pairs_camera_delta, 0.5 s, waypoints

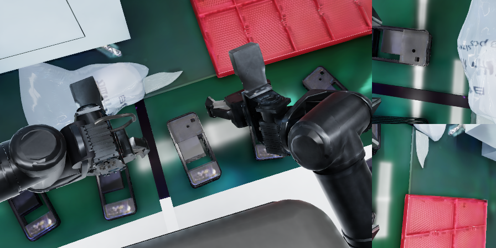R 97 -67 818, -25 -33 91, 92 -37 12, 96. L -139 78 805, 0 28 96, 93 -36 10, 92. Camera 907, 0 -28 -96

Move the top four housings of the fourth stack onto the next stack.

R: position x=-26 y=+36 z=+2 rotation rx=-17.4 ry=+8.2 rz=-2.0 grip=-1 | L: position x=-18 y=+4 z=-1 rotation rx=+0.0 ry=-0.2 rz=-0.1 grip=+1
